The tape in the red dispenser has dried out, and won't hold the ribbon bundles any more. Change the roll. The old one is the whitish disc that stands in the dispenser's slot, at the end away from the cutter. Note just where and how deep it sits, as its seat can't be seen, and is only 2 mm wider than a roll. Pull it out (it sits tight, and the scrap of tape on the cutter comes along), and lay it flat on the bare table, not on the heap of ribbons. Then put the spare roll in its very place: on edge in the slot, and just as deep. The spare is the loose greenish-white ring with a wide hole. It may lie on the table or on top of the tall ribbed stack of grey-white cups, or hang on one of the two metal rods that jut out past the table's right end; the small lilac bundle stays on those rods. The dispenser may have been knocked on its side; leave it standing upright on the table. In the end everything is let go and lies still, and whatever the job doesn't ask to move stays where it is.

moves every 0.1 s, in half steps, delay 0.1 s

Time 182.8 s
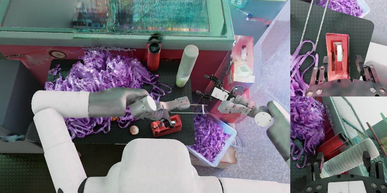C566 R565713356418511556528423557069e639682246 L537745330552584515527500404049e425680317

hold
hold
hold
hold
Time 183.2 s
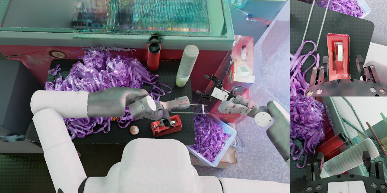C566 R565713356418511556528423557069e639682246 L537745330552584515527501404050e425679317

hold
hold
hold
hold
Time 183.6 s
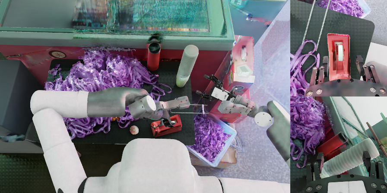C566 R565713356418511556528423557069e639682246 L537745330552584515527501404050e425679317

hold
hold
hold
hold
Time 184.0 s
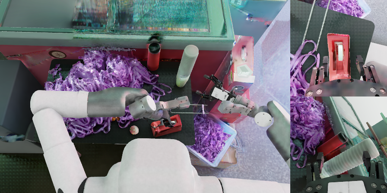C566 R565713356418511556528423557069e639682246 L537745330552584515527501404050e425679317

done
